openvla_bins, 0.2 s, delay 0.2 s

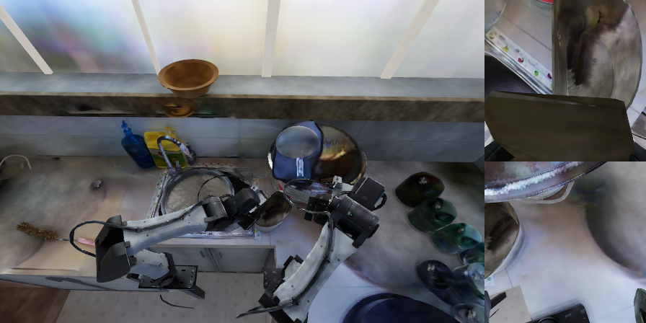R 263 162 618, 16 19 97, 95 25 -20, 98. L 34 184 758, 42 14 90, 63 66 -40, 59. Camera 887, 0 -62 -79

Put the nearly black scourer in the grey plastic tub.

128 128 128 128 128 128 255 149 126 133 129 133 127 137
